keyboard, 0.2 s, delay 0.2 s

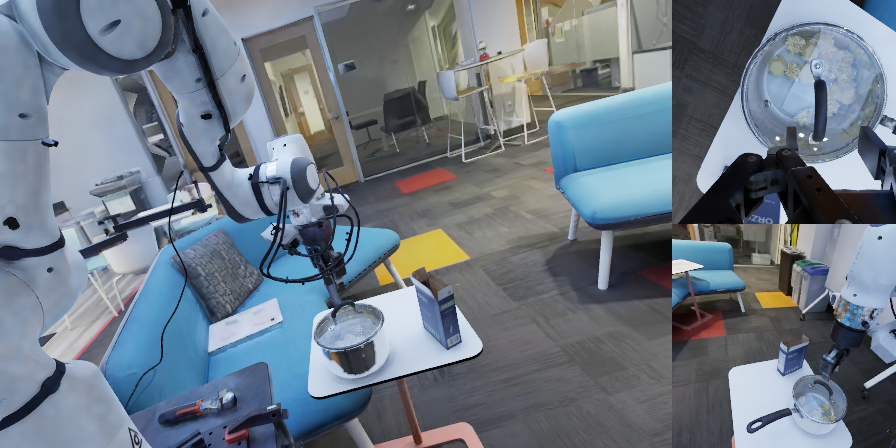R -124 407 783, 1 100 -1, -51 1 86, 46. Camera 624, -9 32 94, 96 28 0

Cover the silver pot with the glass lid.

> x1
